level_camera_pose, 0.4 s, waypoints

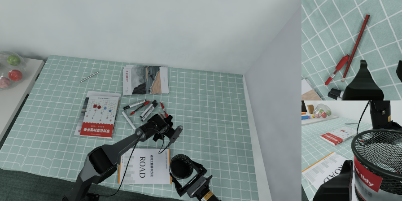R 141 782 104, -60 22 77, 79 0 62, 89. L 96 895 303, 23 95 20, -57 30 -76, 48. Camera 962, 2 88 47, 100 -2 0
R535696276440522577579500562089 L524724326523595520443530424048

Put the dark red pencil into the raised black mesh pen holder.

R535695276440522577579500562072 L535729330521596521422529445044
